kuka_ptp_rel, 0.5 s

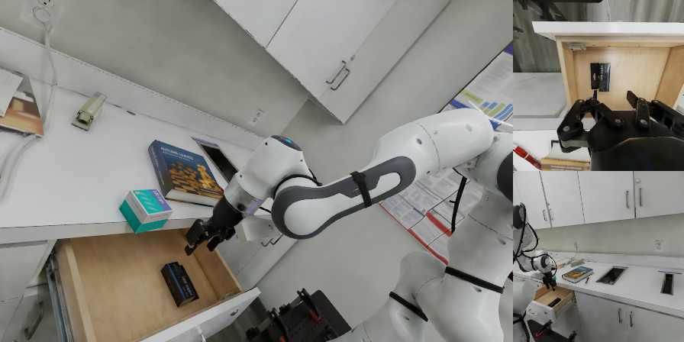R joints 37 15 -2 -136 0 152 36, 421 298 -11, 2 0 -100, 3 100 1, 70. Camera 167 750 404, 48 -83 -30, -59 -56 58

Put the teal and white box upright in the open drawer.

PTP_REL {A1 1.05, A2 5.19, A3 0.56, A4 21.11, A5 0.24, A6 -15.85, A7 -4.08}
GRIP(87.8)
